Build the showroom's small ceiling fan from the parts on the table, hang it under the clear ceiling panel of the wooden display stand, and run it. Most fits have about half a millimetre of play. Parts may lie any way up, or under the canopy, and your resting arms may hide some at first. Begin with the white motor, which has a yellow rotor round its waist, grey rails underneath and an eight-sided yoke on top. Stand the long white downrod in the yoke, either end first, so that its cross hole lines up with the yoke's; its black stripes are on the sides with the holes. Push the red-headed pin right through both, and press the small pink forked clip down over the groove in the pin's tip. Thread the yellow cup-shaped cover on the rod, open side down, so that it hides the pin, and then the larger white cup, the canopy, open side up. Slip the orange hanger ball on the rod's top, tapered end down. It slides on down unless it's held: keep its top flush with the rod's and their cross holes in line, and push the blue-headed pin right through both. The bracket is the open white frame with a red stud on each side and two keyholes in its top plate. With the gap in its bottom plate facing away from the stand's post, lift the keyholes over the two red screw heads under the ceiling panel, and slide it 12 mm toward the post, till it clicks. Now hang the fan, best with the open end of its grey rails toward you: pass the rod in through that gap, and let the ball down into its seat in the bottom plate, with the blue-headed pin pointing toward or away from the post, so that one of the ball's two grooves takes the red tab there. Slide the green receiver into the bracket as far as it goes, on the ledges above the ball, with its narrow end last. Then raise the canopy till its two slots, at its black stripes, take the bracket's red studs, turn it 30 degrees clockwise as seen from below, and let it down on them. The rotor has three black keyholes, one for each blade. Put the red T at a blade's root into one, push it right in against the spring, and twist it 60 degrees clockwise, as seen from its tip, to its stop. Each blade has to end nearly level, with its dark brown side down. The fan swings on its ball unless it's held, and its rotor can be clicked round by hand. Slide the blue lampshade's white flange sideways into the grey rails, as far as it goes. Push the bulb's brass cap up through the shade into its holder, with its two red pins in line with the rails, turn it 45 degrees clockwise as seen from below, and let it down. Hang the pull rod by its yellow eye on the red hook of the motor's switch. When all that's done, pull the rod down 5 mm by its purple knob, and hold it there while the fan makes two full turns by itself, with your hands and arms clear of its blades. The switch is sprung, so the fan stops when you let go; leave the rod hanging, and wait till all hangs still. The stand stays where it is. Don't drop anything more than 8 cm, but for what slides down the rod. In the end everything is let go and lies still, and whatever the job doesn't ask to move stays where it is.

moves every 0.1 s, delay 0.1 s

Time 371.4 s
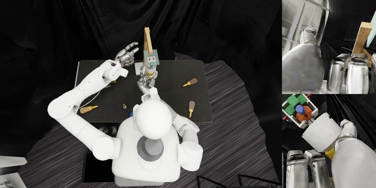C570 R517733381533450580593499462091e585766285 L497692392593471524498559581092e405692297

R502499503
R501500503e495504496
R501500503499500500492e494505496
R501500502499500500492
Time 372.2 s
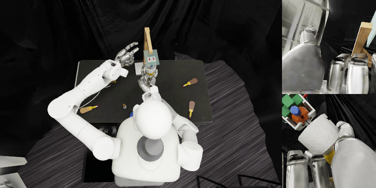C570 R518733384533450580592499462074e583767285 L497692392593471524498559581092e405692297

R500500500500500500460
R500500500500500500460
R500500500500500500460
hold
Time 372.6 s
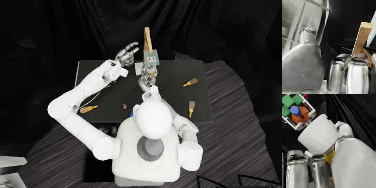C570 R518733384533450580592499462071e584767285 L497692392593471524498559581092e405692297

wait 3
R501495502500498500490
R502490503501496500490
R501493502
hold
hold
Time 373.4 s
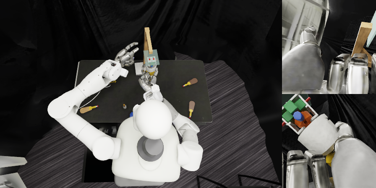C570 R519730385530450581594499465071e585766286 L497692392593471524498559581092e405692297

hold
R500498500
R500497500500501500490
R500496500
R500495500
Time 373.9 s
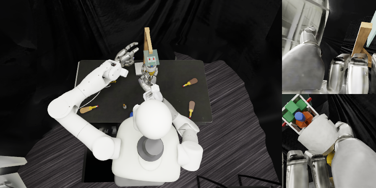C570 R518730385530450581593499464071e585766286 L497692392593471524498559581092e405692297

R500494500
R500494500
R500493500e494503499
R500493500e494503498
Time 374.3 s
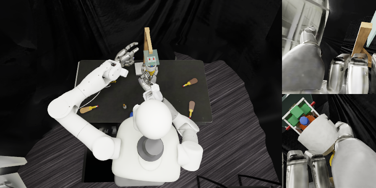C570 R518727385531450581593499464071e584765287 L497692392593471524498559581092e405692297

R500494500
R500494500
R500493500
R501493500
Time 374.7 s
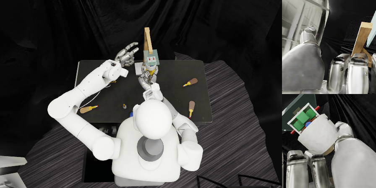C570 R518724385531450581593499464071e583766287 L497692392593471524498559581092e405692297

R501494500
R500495500e493503498
R500496500e492504497
R499497500
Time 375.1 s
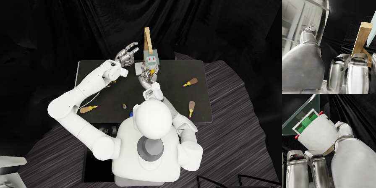C570 R518721385531450581593499464071e581766287 L497692392593471524498559581092e405692297

R500497500
R501497500
R500497500
R500497500e493503498
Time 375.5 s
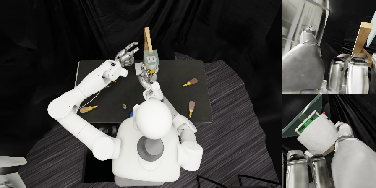C570 R518720385531450581593499464071e580766287 L497692392593471524498559581092e405692297

R500496500e492504497
R500497500
R500497500
R500497500
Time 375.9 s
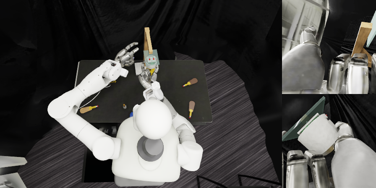C570 R518719385531450581593499464071e579767286 L497692392593471524498559581092e405692297

R500497500
R500497500e492504497
R501497500e491504496
R500497500
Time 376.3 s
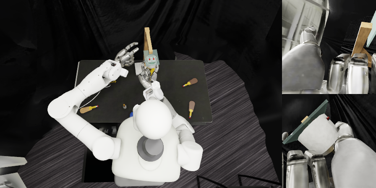C570 R518717385531450581593499464071e577768286 L497692392593471524498559581092e405692297

R500498500
hold
hold
hold
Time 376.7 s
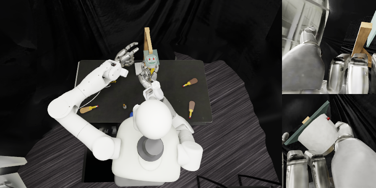C570 R518717385531450581593499464071e577768285 L497692392593471524498559581092e405692297

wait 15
R500500500500496500490
R500500500500492500490
R501500500500490500490
R501500500500490500490
R501500500500490500490
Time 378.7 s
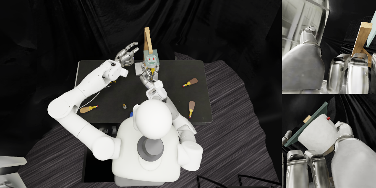C570 R518717385521450584597499476071e581768285 L497692392593471524498559581092e405692297

R501500500500490500490
R501500500501491500490
R501500500501491500490
R501500501500491500490
